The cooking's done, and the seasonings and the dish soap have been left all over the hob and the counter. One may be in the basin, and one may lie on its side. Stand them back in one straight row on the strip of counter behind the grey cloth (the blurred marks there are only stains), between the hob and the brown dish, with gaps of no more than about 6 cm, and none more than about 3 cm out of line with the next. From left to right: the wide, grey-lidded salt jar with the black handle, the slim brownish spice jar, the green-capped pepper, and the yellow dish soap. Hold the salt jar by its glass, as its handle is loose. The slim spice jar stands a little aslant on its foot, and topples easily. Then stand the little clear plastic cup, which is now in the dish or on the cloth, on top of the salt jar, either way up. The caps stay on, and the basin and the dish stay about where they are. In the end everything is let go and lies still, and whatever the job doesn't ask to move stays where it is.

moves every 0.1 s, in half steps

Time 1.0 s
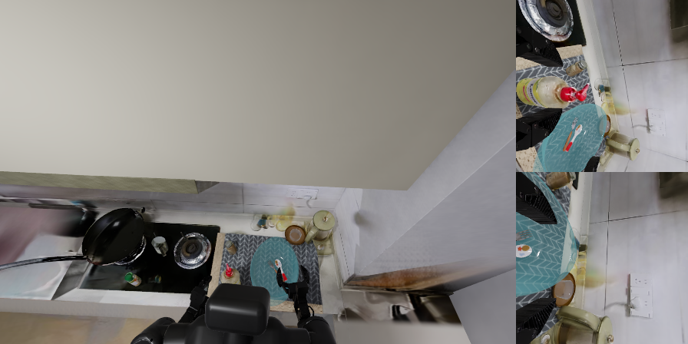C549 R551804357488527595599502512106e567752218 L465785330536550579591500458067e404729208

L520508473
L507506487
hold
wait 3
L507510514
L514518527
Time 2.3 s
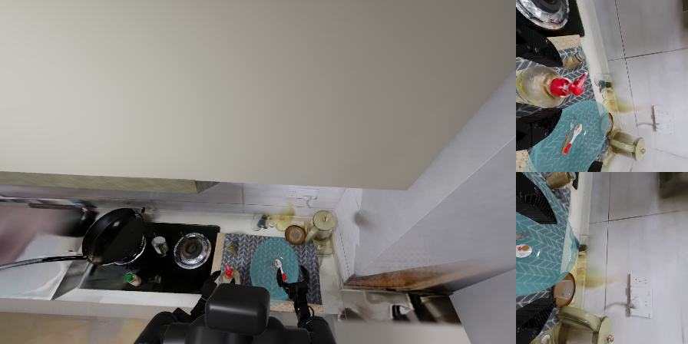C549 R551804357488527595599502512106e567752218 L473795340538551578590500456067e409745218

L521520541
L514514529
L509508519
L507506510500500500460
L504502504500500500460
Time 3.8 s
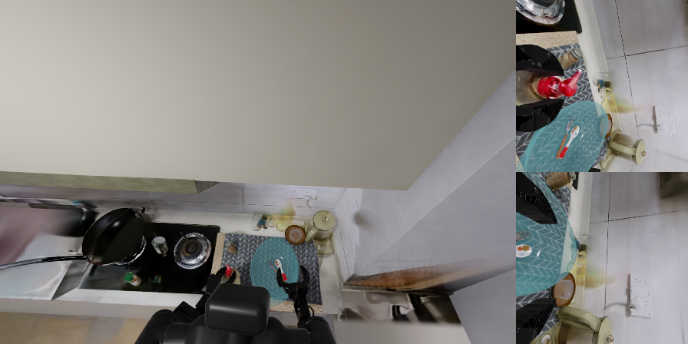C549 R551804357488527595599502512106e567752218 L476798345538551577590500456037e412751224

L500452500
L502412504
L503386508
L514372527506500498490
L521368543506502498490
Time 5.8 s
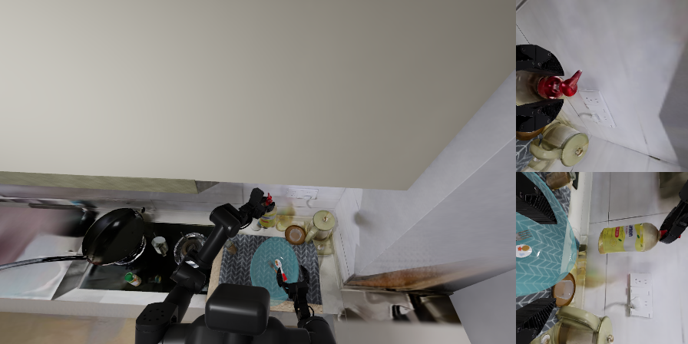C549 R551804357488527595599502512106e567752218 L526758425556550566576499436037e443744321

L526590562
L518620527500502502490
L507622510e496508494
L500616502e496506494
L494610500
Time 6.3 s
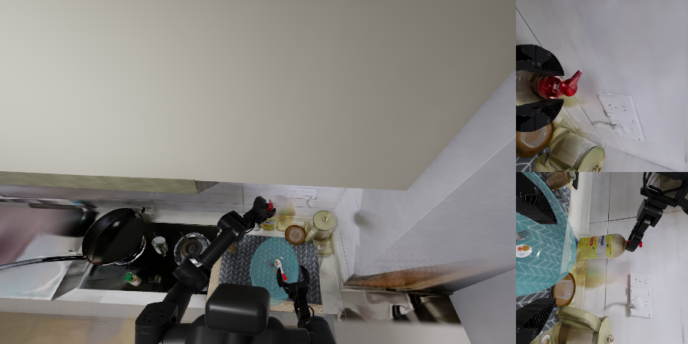C549 R551804357488527595599502512106e567752218 L529787431556550566576500435037e444743321

L496582502
L504560500
L506530502
L502512506
L500502504
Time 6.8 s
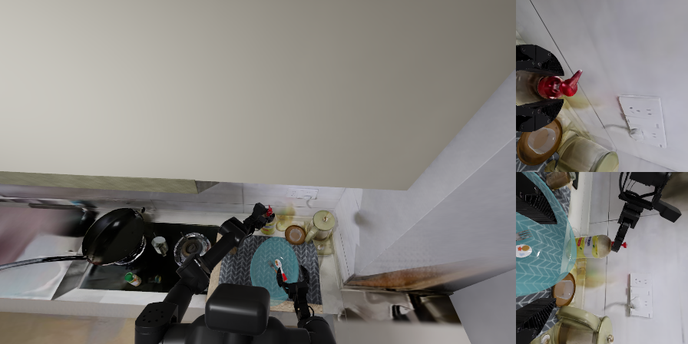C549 R551804357488527595599502512106e567752218 L529799430557550566576500435037e446743321

hold
hold
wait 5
L498502502500500500514
L498502502500500500514
L498500500498500500512
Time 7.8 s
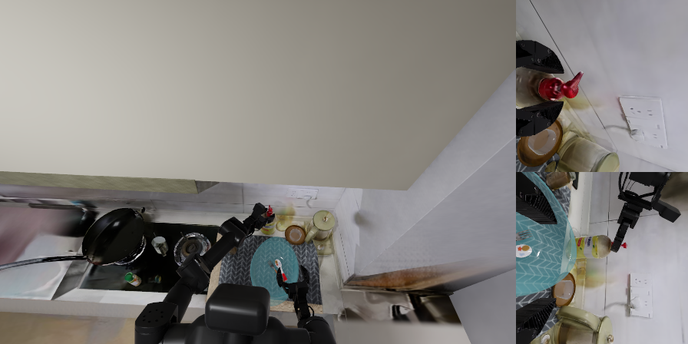C549 R551804357488527595599502512106e567752218 L529799431556550566576500435047e446742322

L502498500500500500506
L502496502
hold
hold
hold
L491490489
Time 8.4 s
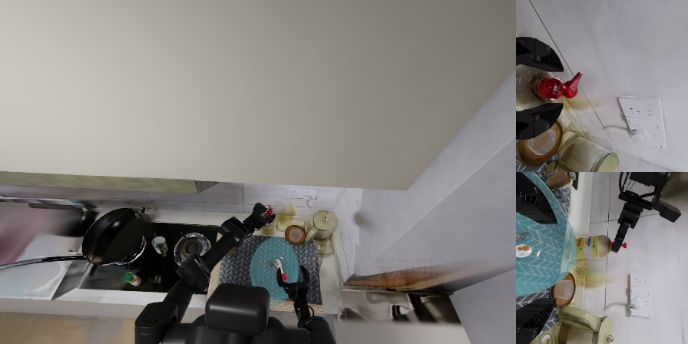C549 R551804357488527595599502512106e567752218 L529798430556550566576501435050e444743321

L482480477
L465464460
L456452445
L439444432e392518469
L427442425500498498500e387514462
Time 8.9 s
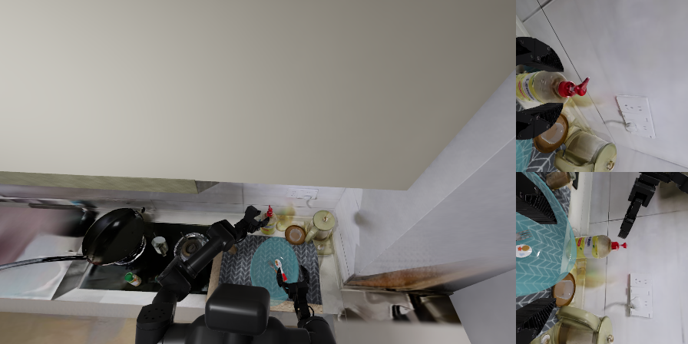C549 R551804357488527595599502512106e567752218 L516788418556550566577500436050e425749314

L405476428500490502500
L397502433500484500500
L389522434496482500500
L387522438496482500500
L388522440498482502500
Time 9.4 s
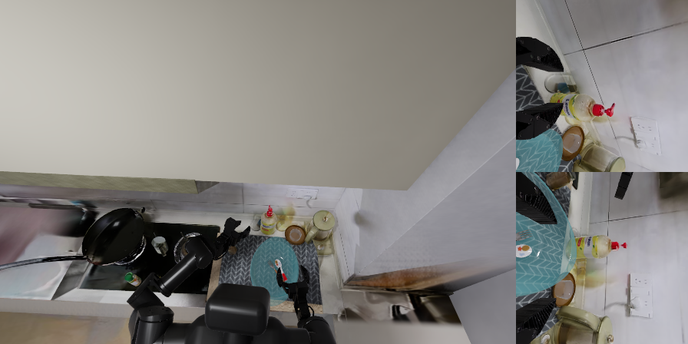C549 R551804357488527595599502512106e567752218 L488789403544551573585501448050e403752297

L385522438498480502500e435504406
L387522436498480500506e441498402
L385522438498480500506
L385524438498480502505
L387524438498480502500
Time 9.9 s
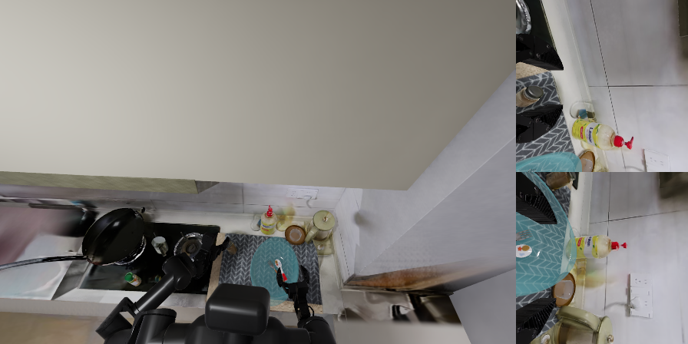C549 R551804357488527595599502512106e567752218 L459794388529552580594501465056e387748274

L387526436496480502500
L385526436496480502500
L385524436496480502500
L385526436496480502500e468448422
L385526436496480502505e477450423
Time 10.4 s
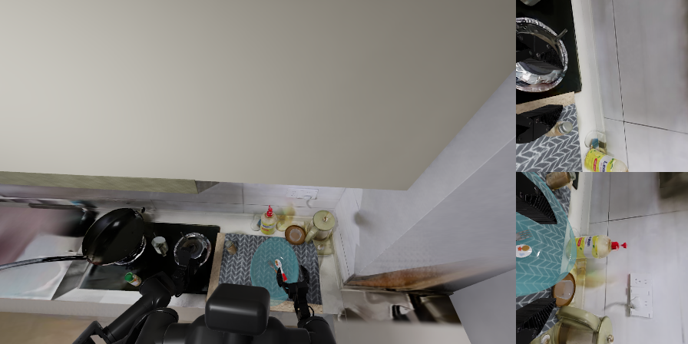C549 R551804357488527595599502512106e567752218 L430799373513554583598502483057e375735255

L385526436496480502505
L385524436496480502505
L383526434496478502500
L381528434496478502500
L381526436496480502500
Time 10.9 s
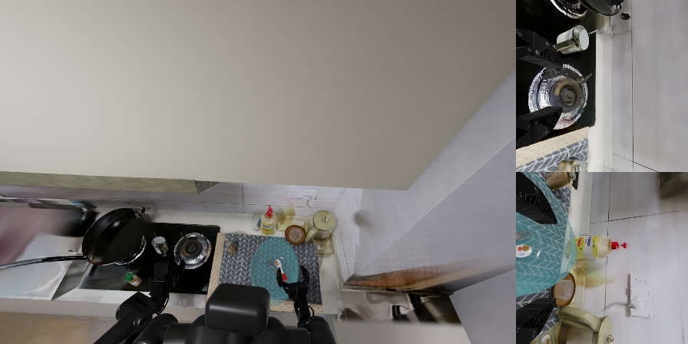C549 R551804357488527595599502512106e567752218 L403804360499555583600503499062e372724240

L381526436496480502500e521480432
L381524436498478502500e528488436
L379522436498476502500
L381522438498478502500
L381522438498480502506
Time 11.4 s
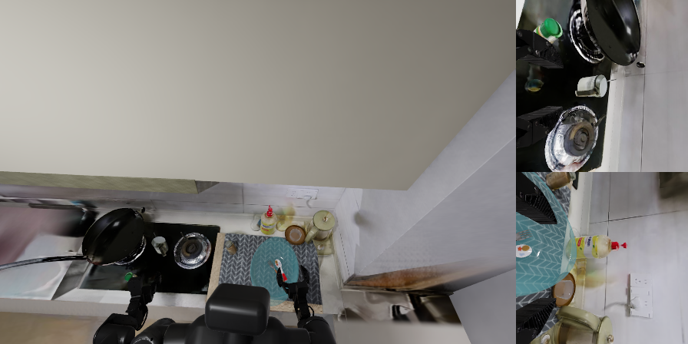C549 R551804357488527595599502512106e567752218 L371810343482556581598504519063e378720226

L381522438496480502506
L392518445496480502505e522504472
L404516453498482502500e522510476
L429510465500486500500
L448506476500490500500
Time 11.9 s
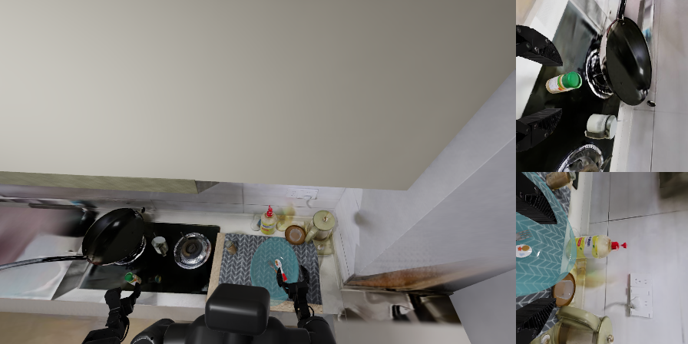C549 R551804357488527595599502512106e567752218 L348814331470558576594506532068e382720221

L475502490
L492500497
hold
hold
L493508515504502494500
L484518527505506488500
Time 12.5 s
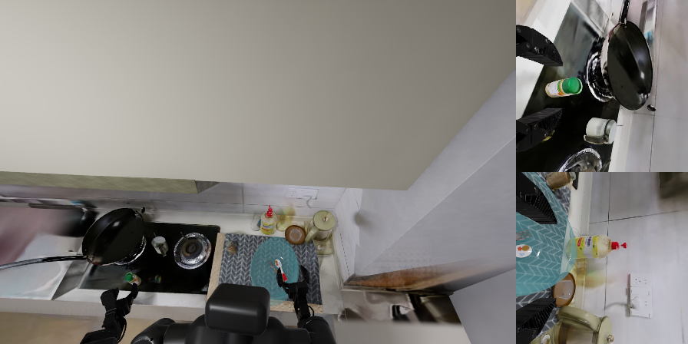C549 R551804357488527595599502512106e567752218 L345816332472558577595502532068e382722222

L477528540505506486500
L473534550505506486500
L478534552503504490500
L481532547
L489530543
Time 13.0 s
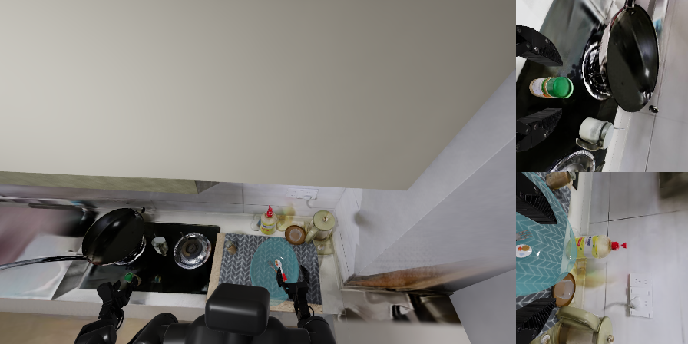C549 R551804357488527595599502512106e567752218 L340824343480557579595493529068e380731233

L493528541
L496518530
L497510520
L499506508500502500460
L500504504500502500460
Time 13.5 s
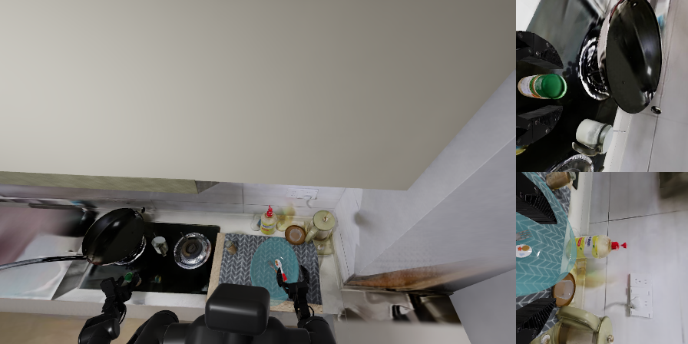C549 R551804357488527595599502512106e567752218 L339828348480557579595493529051e380735239

L498502502500500502460
L500500502500500502460
L500500500500500500460
L500500500500500500460
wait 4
L500474500
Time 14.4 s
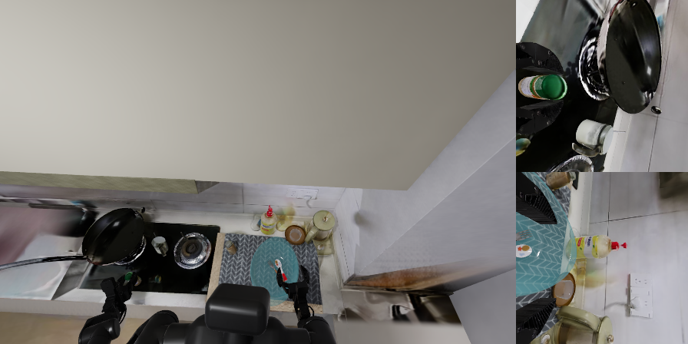C549 R551804357488527595599502512106e567752218 L339827348480557579595493529041e380734239

L502448500
L533434520500506500490
L567436535500510500490
L602452551502514500490
L616470560502516500490
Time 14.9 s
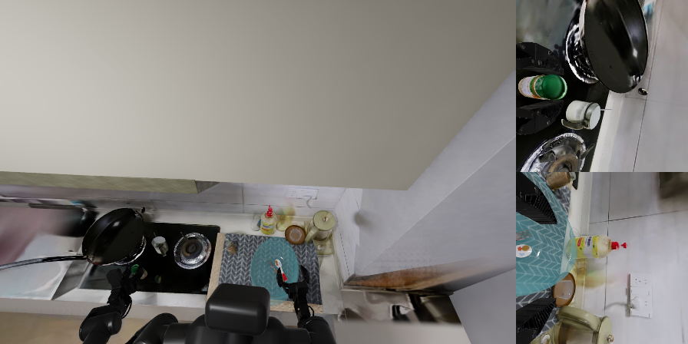C549 R551804357488527595599502512106e567752218 L353814355484557580597493524041e376728236

L627480563500518500490
L627478567500518500490
L629476567502518500490e504528532
L629476565502518500490e508536535
L627474565502516498490
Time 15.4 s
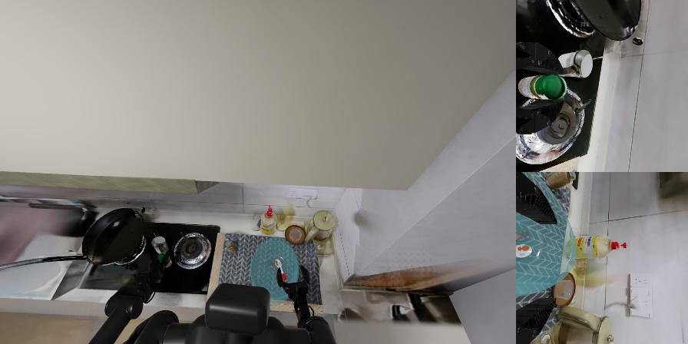C549 R551804357488527595599502512106e567752218 L385810370496558581599494510041e376733245

L627474567502516498490
L627474569502518498490
L629474567502518500490
L627472567502516500490
L629472567504516498490
